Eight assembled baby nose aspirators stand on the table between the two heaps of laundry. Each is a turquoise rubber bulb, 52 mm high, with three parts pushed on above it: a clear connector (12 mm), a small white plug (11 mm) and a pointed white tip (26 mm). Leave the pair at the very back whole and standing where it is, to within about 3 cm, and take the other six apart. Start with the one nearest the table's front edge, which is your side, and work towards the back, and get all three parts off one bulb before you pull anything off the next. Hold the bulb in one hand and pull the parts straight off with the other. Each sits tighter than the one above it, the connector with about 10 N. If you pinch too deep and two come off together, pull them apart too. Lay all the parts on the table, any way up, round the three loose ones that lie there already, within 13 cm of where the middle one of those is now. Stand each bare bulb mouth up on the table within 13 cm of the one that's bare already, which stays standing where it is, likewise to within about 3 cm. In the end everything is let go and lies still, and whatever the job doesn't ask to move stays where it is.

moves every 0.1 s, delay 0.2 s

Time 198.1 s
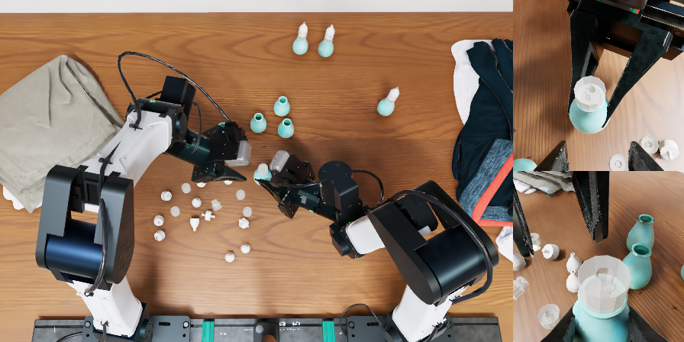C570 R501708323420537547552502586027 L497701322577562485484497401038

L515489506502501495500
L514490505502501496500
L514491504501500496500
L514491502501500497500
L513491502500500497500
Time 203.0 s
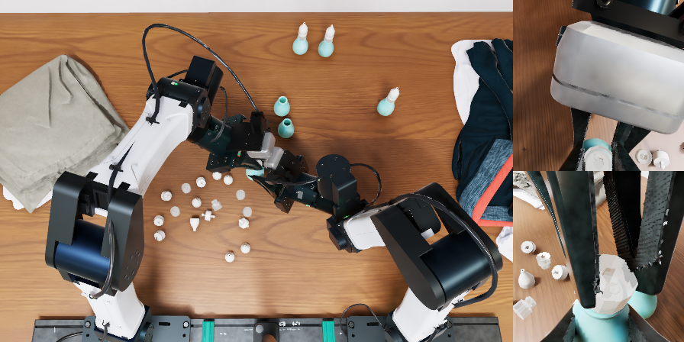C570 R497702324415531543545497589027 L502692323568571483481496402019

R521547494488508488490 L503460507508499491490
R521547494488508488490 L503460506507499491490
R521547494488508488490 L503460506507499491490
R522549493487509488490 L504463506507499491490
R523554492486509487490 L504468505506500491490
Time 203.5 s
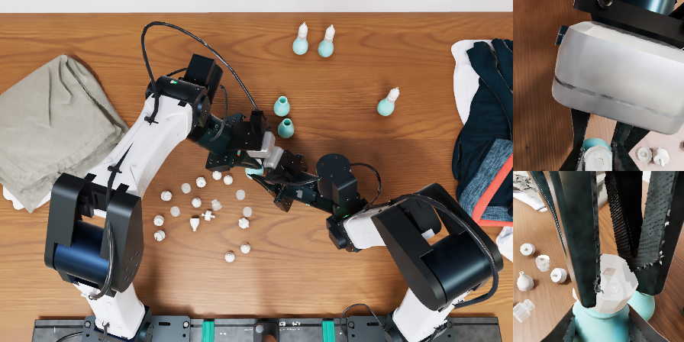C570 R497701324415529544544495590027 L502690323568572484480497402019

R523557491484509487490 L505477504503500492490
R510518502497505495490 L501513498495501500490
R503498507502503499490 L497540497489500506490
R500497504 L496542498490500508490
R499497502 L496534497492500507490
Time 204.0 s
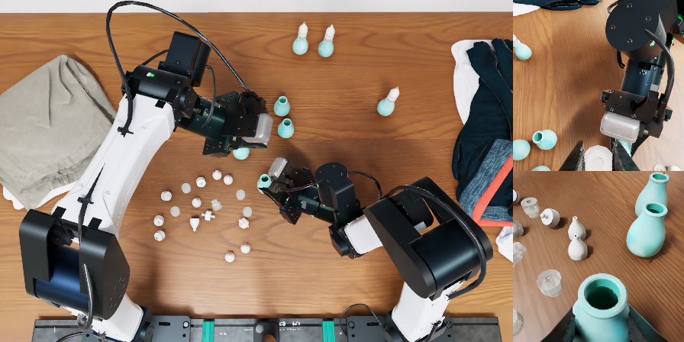C570 R504716321424547545552502586027 L505673325578562493481512402019

R498497501 L496522498496500506490
R498497501 L498511499499500504490
R498497501 L499505500
R498497501 L500503499
R498497501
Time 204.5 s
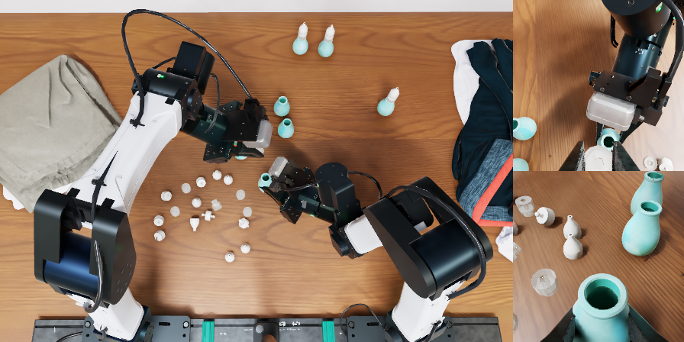C570 R504716322424547545552501585027 L503681325574566489481504402019

R498497501
R498497501
R498497501
R498497501
R498497501
R499498500
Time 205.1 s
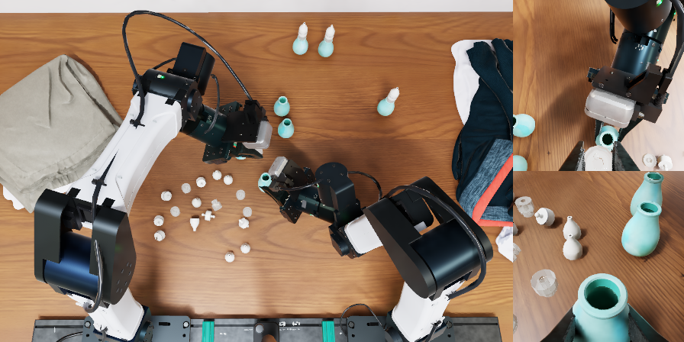C570 R504716322424547546552501585027 L503682324574567489481504402019

hold
hold
hold
R500498508501502502490 L493501500
R500497518501504503490 L485503499
R500498530501507503490 L481512489
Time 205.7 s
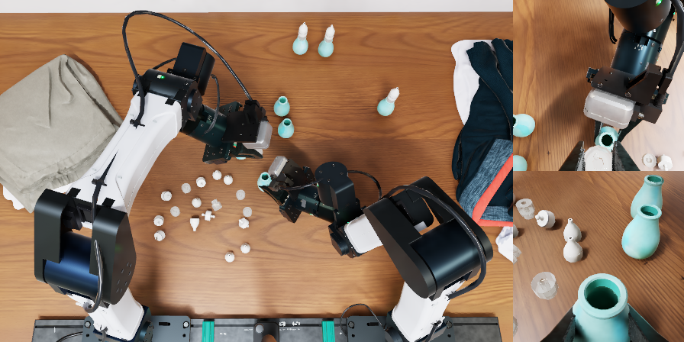C570 R503715322424546546552501586027 L503682324574567489481504402018

R501503535499510504490 L478519481500500499490
R503506525498509502490 L485511483
R505510520496509501490 L489504484505501497490
R505511519497508501490 L490505482507500497490
R505512521497509501490 L488511476505500497490
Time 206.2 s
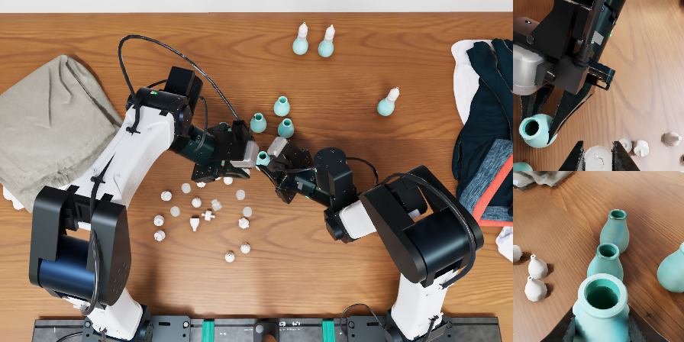C570 R502712333424539553557500582027 L496692317572567484481497402018

R506516517497509501490 L489514475504500498490
R506519511497508501490 L490516476504500498490
R506522508497507500490 L491516477504500498490
R506523505496506499490 L491518477504499498490
R505521504496505499490 L492520478504499498490
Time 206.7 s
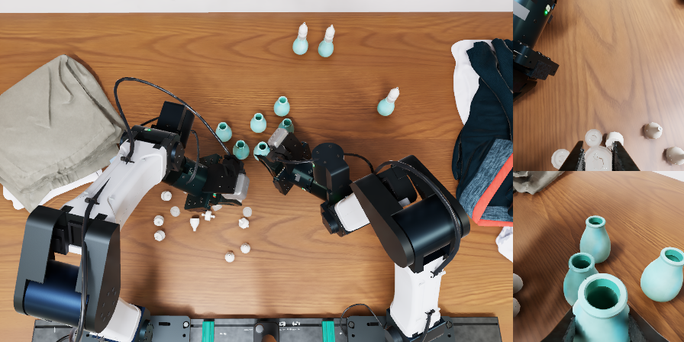C570 R502714338426536557561500579027 L492703304572567484481497402018

R505519503497505499490 L493520479503500498490
R505516502497504499490 L495510489503500498490
R505514501497504499490 L497508494503499498490
R504511502497504499490 L498508498505499498490
R504511501497504499490 L497510496503499498490
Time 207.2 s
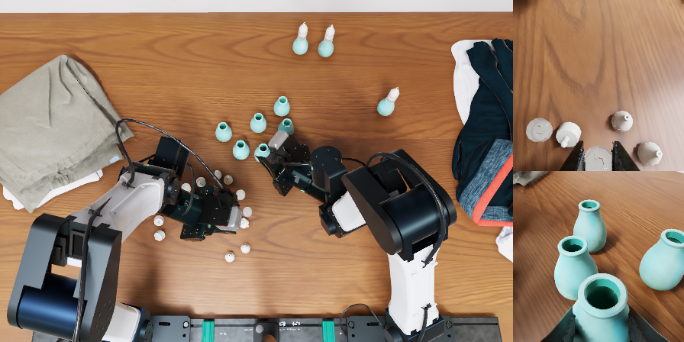C570 R502717339427536558562501578027 L490713295572567484480497402018

R504511501496504499490 L497509496
R504512501496503499490 L498507498
R503509500497502499490 L499504500
R502506500 L499504502
R501503500 L499504504
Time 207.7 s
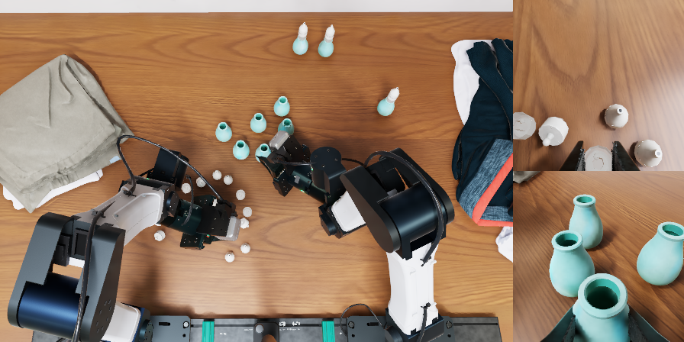C570 R503719339428537559564502577027 L489717293572567485481499402018

R501503500 L499506503
R500502499 L499506503
R500501499 L500506503
L500503503
L499500503
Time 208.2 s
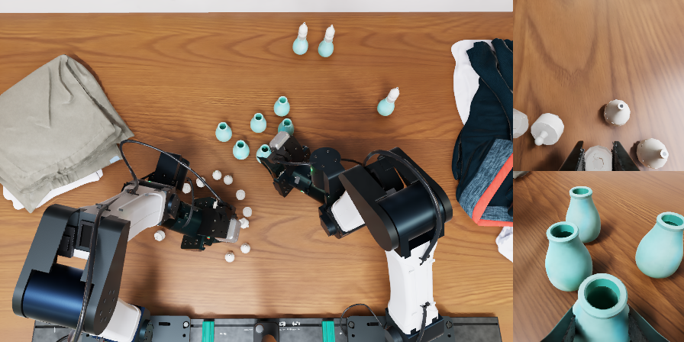C570 R503720340429538559565502576027 L489721293572567485481499402018

L499498503
L500498503
L500498503
L500498504
L500498503
L500498503
L500498502
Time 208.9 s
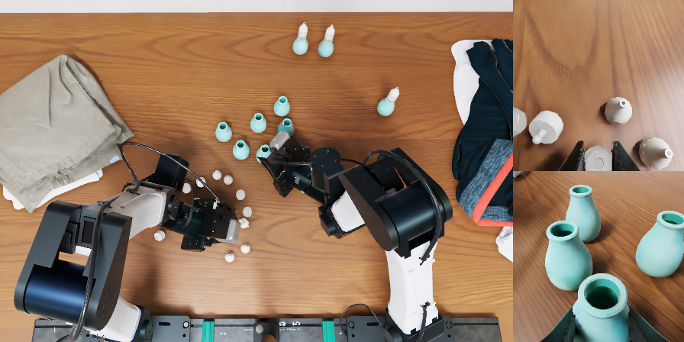C570 R503720339429538559565502576027 L489721293573567486481499402018

hold
hold
hold
R500500501500500500533 L500499501500500500521
R500500501500500500533 L500499501500500500521
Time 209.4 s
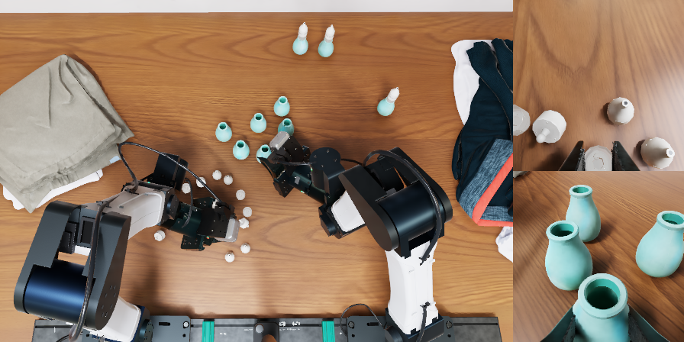C570 R503720339429538559565502576027 L489721293573566486481500402018

R500499501501500500520 L500500501500500500514
hold
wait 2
L498492502
L497485502
R504489497500501500500 L496477508
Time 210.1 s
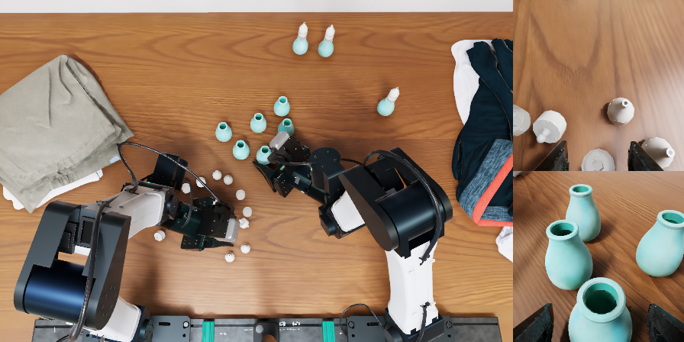C570 R503720339429538559565503576059 L489721293573566485482499402038

R508478493500502500500 L497471514505501498500
R520470493501505500500 L500468525506501496500
R530466494502508501500 L502467531506501495500
R540478498500511500500 L504469534505501495500
R544488499499511500500 L505475531503501496500
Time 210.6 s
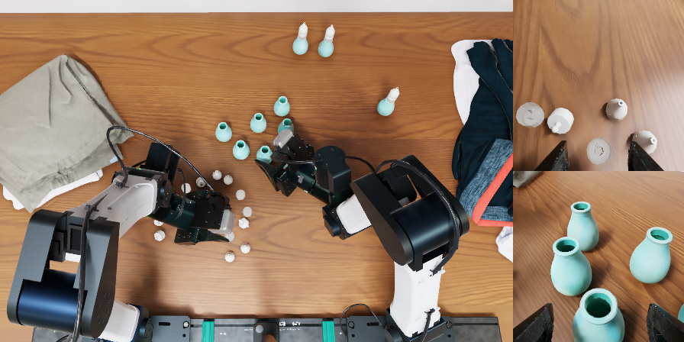C570 R507712339431537562567502574059 L487711297574565484482497402038

R545492500498511500500 L505481528502501497500
R545495500498510500500 L505483527501501497500
R544494500499509500500 L505482527501500497500
R543496499499508500500 L505483528501500497500
R527498495498504500500 L504487519
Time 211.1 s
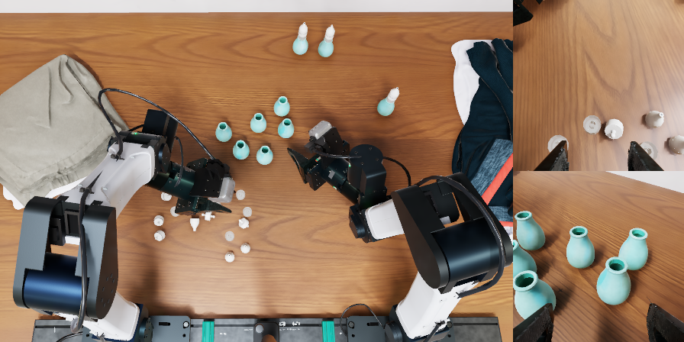C570 R526707343443537574580501560059 L489703309577562485481499402038

R526499495499504500500 L504489519501500497500
R529499496499504500500 L504488519
R539499498499506500500 L504486524500500497500
R526499496499503500500 L503489517
R524499496500503500500 L503491515
